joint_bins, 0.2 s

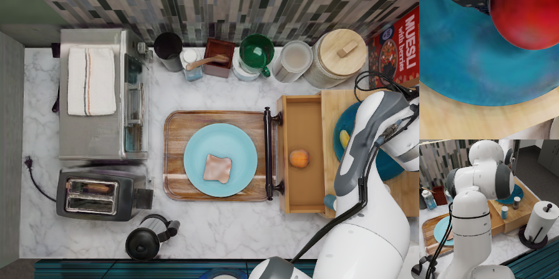R joints -21 35 -20 -84 11 116 -23, 569 -422 176, 0 0 -100, 34 94 0, 78. Camera 482 39 1088, 5 1 -100, 0 -100 -1

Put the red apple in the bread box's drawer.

127 124 128 133 126 119 129 111
